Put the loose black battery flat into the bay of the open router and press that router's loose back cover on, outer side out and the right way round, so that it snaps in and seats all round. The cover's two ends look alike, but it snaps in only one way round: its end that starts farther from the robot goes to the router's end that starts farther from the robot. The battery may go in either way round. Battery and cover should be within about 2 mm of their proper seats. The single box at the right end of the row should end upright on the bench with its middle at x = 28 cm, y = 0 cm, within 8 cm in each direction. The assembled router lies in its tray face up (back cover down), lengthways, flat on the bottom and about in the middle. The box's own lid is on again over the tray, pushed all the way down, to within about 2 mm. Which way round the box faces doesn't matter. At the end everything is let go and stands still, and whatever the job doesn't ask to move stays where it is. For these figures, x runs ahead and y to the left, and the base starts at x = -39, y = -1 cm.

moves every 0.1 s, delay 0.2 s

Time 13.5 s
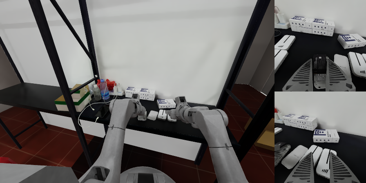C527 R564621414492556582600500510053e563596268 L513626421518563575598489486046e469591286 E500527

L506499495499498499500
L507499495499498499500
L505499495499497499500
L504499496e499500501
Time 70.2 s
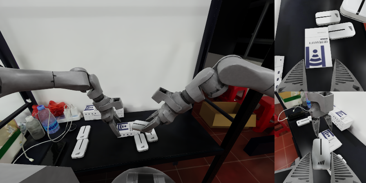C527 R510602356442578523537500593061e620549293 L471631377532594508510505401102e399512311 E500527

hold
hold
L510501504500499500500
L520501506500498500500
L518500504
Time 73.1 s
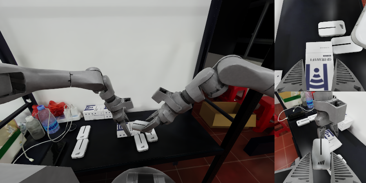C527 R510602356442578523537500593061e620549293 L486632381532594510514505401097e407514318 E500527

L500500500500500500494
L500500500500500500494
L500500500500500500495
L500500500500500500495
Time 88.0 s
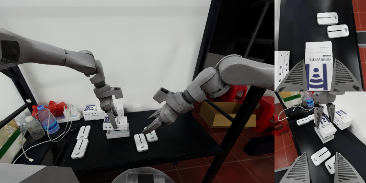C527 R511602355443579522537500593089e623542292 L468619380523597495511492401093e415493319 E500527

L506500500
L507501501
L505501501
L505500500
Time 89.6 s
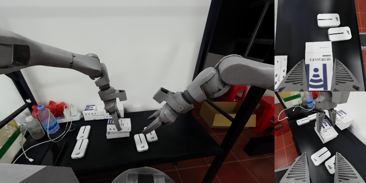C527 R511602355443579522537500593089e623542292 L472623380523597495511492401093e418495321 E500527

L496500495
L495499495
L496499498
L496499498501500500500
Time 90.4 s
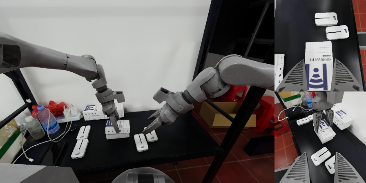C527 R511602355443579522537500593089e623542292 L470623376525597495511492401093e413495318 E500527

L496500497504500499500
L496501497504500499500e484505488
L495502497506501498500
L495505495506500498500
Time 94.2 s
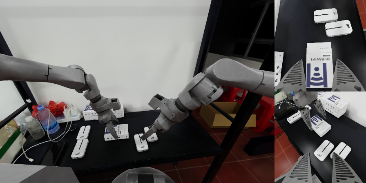C527 R511613349460588527566507575064e617544299 L468628374531595509511505401104e401499310 E500527

R496515490496518496488e492487513 L499486500
R496511494498518496488 L497484499
R496509495499518496488 L496482499
R495495506502511498488e488448521 L497488500
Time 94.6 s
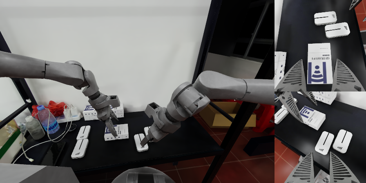C527 R511622342472592527582508557046e614539304 L468623374531595508511505401104e400498308 E500527

R494492510504509498488e483458519 L496490501
R497503499501511497488 L495490500
R497504498501510498490 L495489500
R498501501501505499495 L497494499
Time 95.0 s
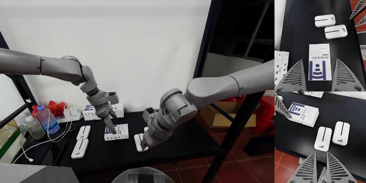C527 R510624341482593531592504539023e607524312 L467618374531595509511505401104e399496306 E500527

R499502499500505498500e484480509 L497495499
R501505497500506498500e481480510 L496495499
R498502501502505499500 L496495500
R499503498501505499500 L497495499
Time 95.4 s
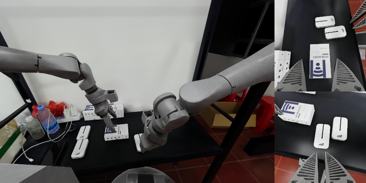C527 R509626341487594532595503532021e602518316 L466616374531595509511505401104e398495305 E500527

R501506496499505498500e483488507 L497495499
R501505497500505498500e482486507 L497495499
R499502501501504499500 L497496499
L497498500
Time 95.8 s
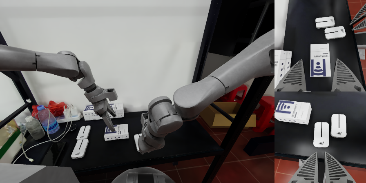C527 R509628339491594533597501525021e596514319 L466614374532595509511505401104e398494304 E500527

Re496493501 L498500500
R502500501e497493501 L498500499
R501499503 L498500499
R501500502
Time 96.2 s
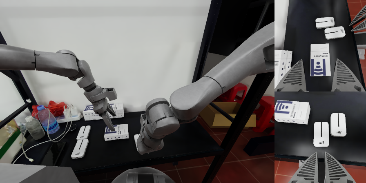C527 R509628339491594533597501523021e593513321 L465614374531595509511505401104e397494304 E500527

R501500502
hold
hold
hold
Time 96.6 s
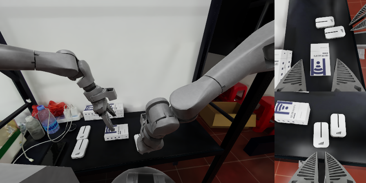C527 R509628339491594533597501523021e593512321 L465614374531595509511505401104e397494304 E500527

hold
R500506502
R500512503
R498515503e487494504
R497516503e483491505
R495506511501501500500
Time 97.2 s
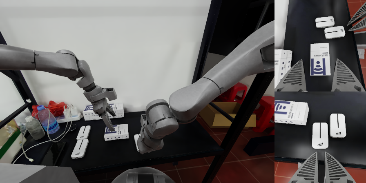C527 R509633340492594532597501523021e591512321 L465614374531595509511505401104e397494304 E500527

R495502512501503500500
R493500512500504500500e485491503
R493500511500504500500e483489503
R493498515501503500500
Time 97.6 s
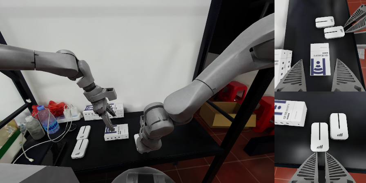C527 R508635344493594532598501519021e587510323 L465614374531595509511505401104e397494304 E500527

R494499513500503500500
R492499512500503501500
R493501509500503500500
R494502509499503500500e491502502
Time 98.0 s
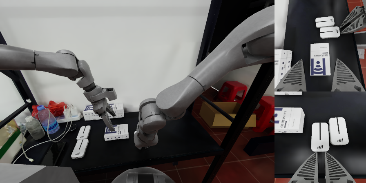C527 R506634351495594534599500513021e582508324 L465614374531595509511505401104e397494304 E500527

R494502509499503500500
R495501504
R497501498
R499490488
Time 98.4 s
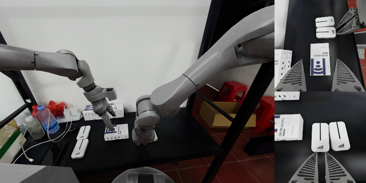C527 R505634355497594535600500509021e581508324 L465614374531595509511505401104e397494304 E500527

R500479481
R500458485
R501445488
R501464495
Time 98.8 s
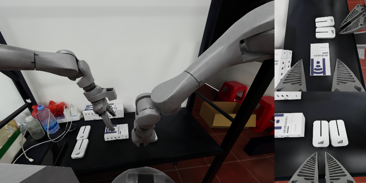C527 R505626349497594533600500509021e582504323 L465614374531595509511505401104e397494304 E500527

R500487500
R500498498
R499499498
R499499498
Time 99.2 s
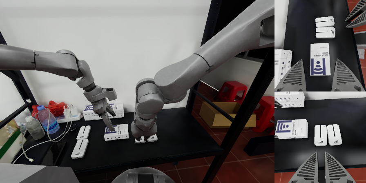C527 R505617348496594534600500509021e584498321 L465614374531595509511505401104e397494304 E500527

R499499498
R499499498
hold
hold
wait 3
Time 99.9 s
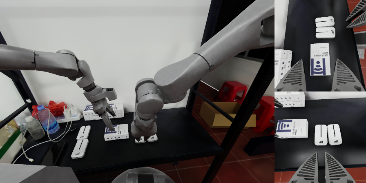C527 R505617348496594534600500509021e584498321 L465614374531595509511505401104e397494304 E500527

hold
hold
hold
hold
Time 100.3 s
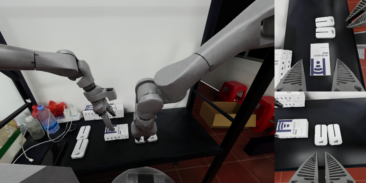C527 R505617348496594534600500509021e584498321 L465614374531595509511505401104e397494304 E500527

hold
hold
hold
hold
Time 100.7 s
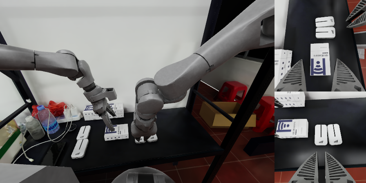C527 R505617348496594534600500509021e584498321 L465614374531595509511505401104e397494304 E500527

done
